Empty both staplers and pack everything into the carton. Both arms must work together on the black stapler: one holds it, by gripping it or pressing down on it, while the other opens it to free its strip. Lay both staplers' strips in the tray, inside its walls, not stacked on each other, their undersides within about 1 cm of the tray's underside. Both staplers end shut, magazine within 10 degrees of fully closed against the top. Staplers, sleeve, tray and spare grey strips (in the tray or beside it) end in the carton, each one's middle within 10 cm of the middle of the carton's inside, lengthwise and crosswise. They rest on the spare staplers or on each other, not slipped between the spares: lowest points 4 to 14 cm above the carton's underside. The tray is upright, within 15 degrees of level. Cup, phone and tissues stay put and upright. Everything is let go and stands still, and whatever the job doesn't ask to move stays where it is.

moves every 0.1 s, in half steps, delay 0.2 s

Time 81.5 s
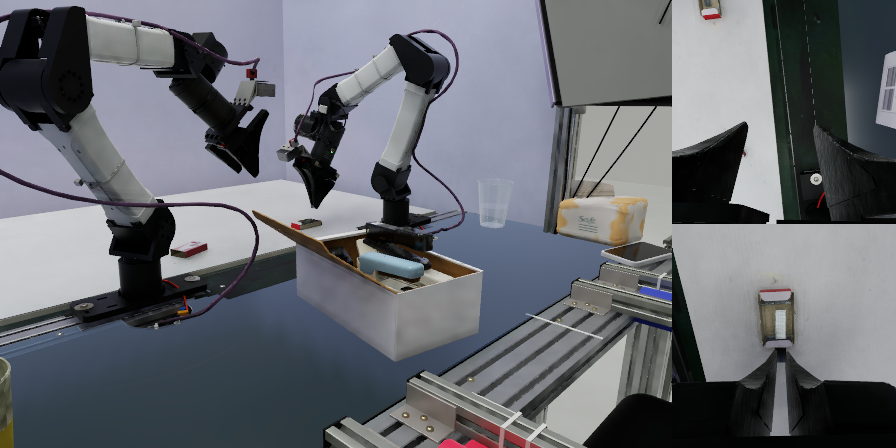C515 R483570565461587470435497576010 L456537495559569543560499420070

R511512480489500500491 L352594508497454503500
R511512480489500500491 L385586504500466500500
R510510481489500500491 L415582504502478499500
R504504488492500501491 L453568511503492501500
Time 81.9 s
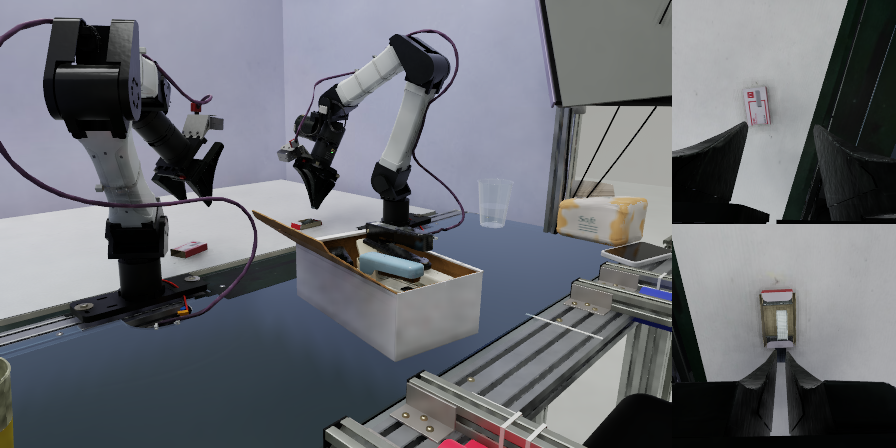C515 R483570564461587469435498576010 L429552499539572557584498446070

R500500494 L474562517
L485546517
L488536513
L490524508
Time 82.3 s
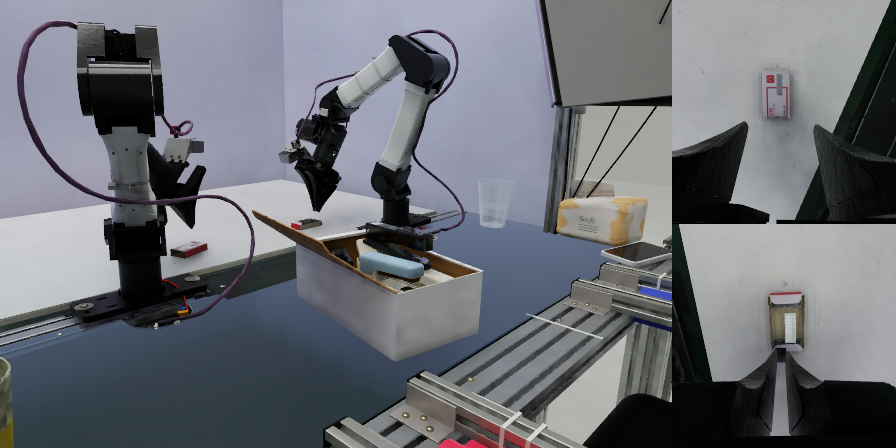C515 R484571562461586466435501576010 L419564499533571562589499454070

L493518503
L493516499495498498500
L494518496492496497500
L494520491490496496500
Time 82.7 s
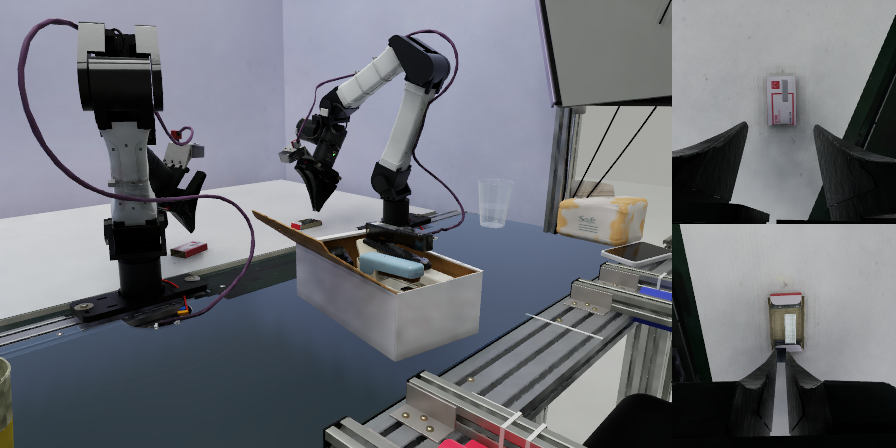C515 R484571562461585466435501576010 L419566501533570563588501453070

L494520491490496496500
L495520489490496496500
L496518491490496496500
L496518491490496496500
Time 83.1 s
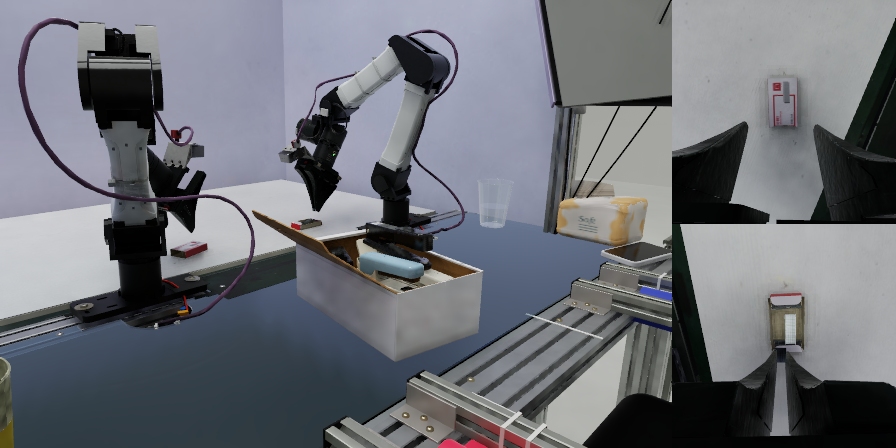C515 R484571562461585465435501576010 L418566502533569564588502453070

L496518491490496496500
L496518491490496496500
L496518491490496496500
L496516491490496497500
L497510493493498499500
L500506494
L500506494
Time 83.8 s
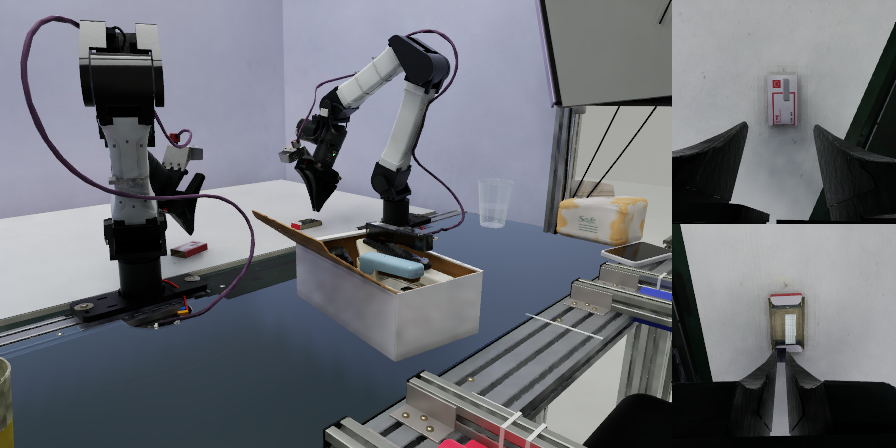C515 R484571562461585465435501576010 L418567502533571562589499454070

L500504494
L500504494
L500504494
L500504494
L500504494
L500504494
L500504494
L498504496
hold
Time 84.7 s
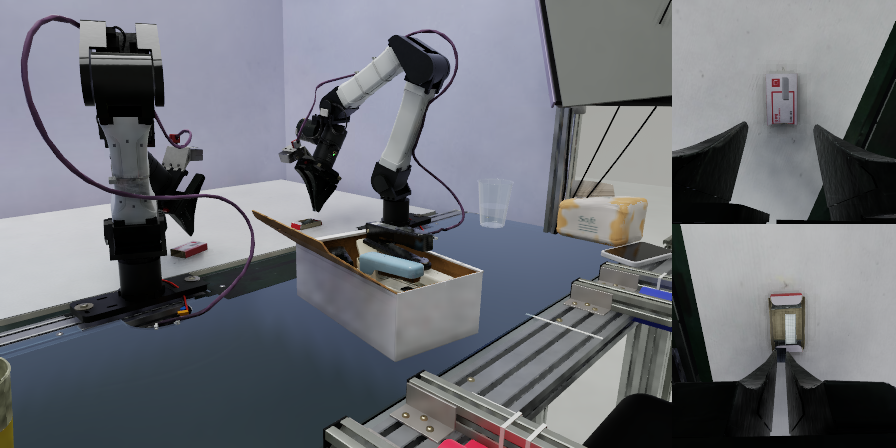C515 R484571562461585465435501576010 L418568501533571562589499454070

hold
hold
hold
hold
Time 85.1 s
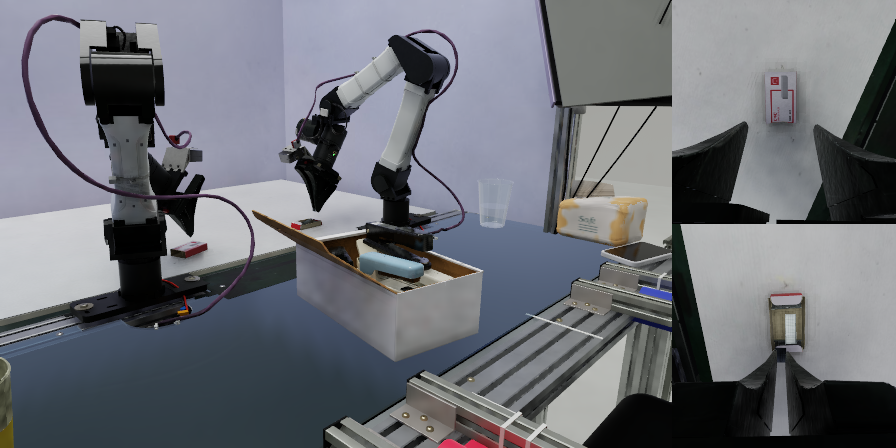C515 R484571562461585465435501576010 L418568501534572561589498454070

R495504493 L508516520
R488508487502498499491 L518530538
R482512482 L517544543
R475514482503496501491 L512546540505494502500
R474514485 L497538534510490504500
R475512491503500501491 L493534531510492504500
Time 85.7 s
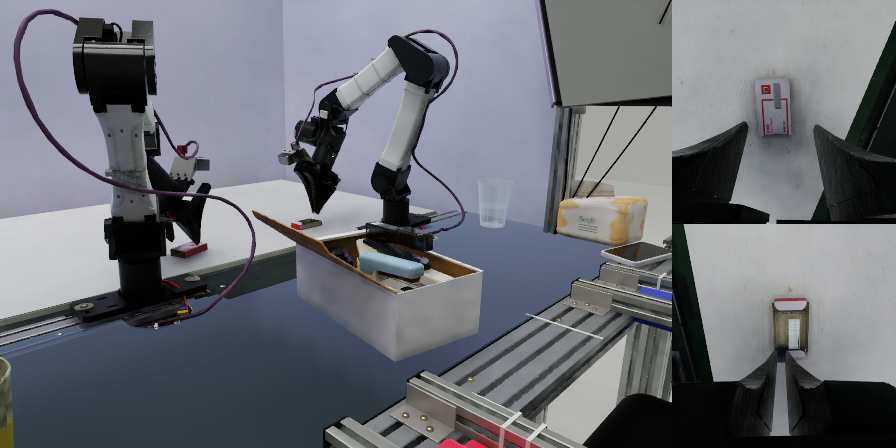C515 R483573560462585464433502575010 L421574503536574557587495451070

R481510495 L492518527510494504500
R485510500 L493504526510496504500
R492508501 L496498517508496503500
R494508500 L498498512505496502500
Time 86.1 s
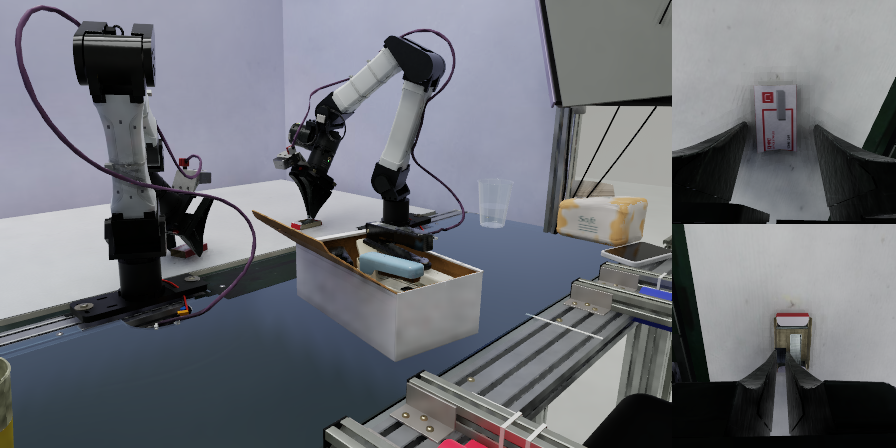C515 R481575558462585463432502574010 L421580505535573559588496453070

R496508502 L499498509503496503493
R496510502 L499498509503496503493
R497510503 L499498509503496503486
R497510503 L499498509503496501486
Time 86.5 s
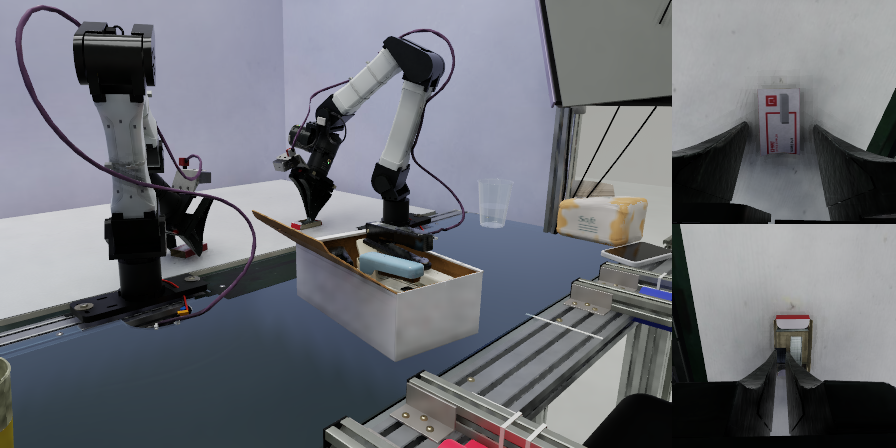C515 R481576558462585463433502574010 L420580506534572560588497453066

R497508503 L499498509503496501486
R497508503 L500498506503496501486
R497506503 L500498506503496501486
R497506503 L500498506503496501486
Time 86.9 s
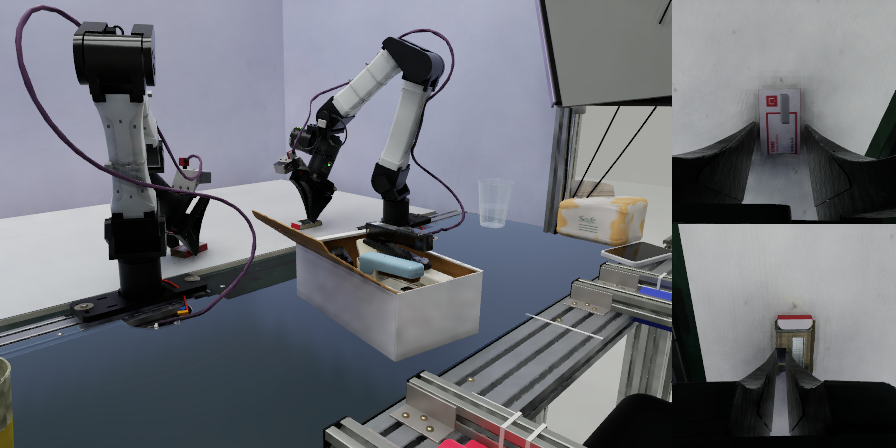C515 R481577557462585463433502574010 L420580506534572560588497453048

R497506503 L499498509503496501486
R497506503 L499498507503496501493
R497506503 L498470512503498503493
R497506503 L498442516503498503493
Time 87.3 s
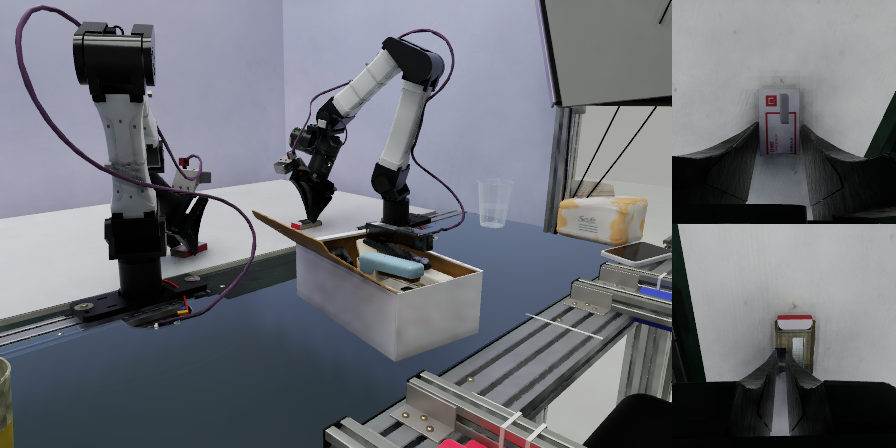C515 R481577557462585463433502574010 L420580506534572560589497454043

R497506503 L506396515503500503490
R497506503 L516354517505504502490
R497506503 L555350503501516502490
R497506503 L592368482494526500490
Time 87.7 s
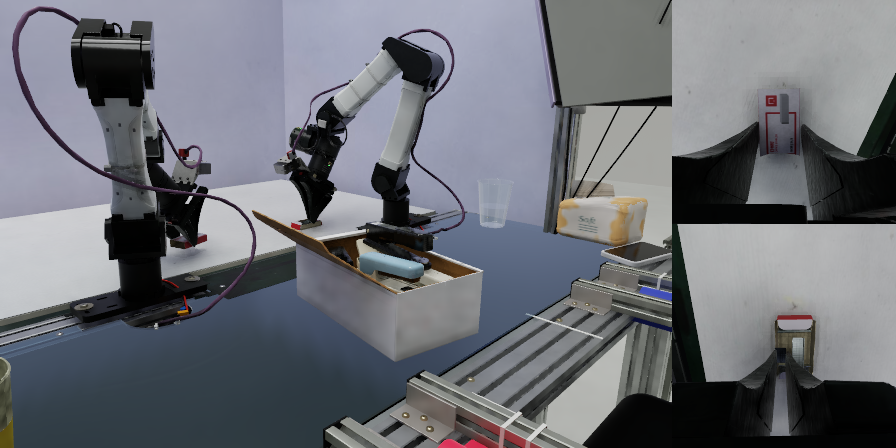C515 R481577557462585463433502574010 L420575507533572561589498454043

R497506503 L635398456485540500490
R497506503 L652410443483544500490
R497506503 L652410427488548503490
R497506503 L646406419493546503490
